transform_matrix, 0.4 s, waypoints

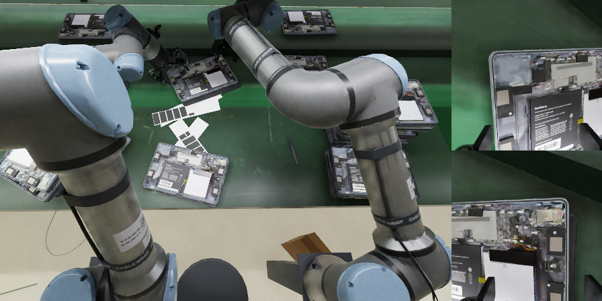R 804 -16 55, -15 31 -94, 39 -85 -34, 88. L 719 165 63, 17 -38 -91, 37 -83 42, 88. Camera 79 4 767, 41 -2 -91, -2 -100 2
right matrix: 0.908 0.392 -0.148 0.804 0.419 -0.854 0.307 -0.016 -0.006 -0.341 -0.940 0.055; gripper: 0.088
left matrix: 0.911 0.373 0.174 0.719 0.411 -0.827 -0.383 0.165 0.001 0.420 -0.907 0.063; gripper: 0.088

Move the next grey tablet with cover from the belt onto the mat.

right matrix: 0.908 0.393 -0.148 0.804 0.420 -0.854 0.308 -0.015 -0.005 -0.341 -0.940 0.045
left matrix: 0.910 0.375 0.174 0.722 0.414 -0.826 -0.382 0.163 0.000 0.420 -0.907 0.051
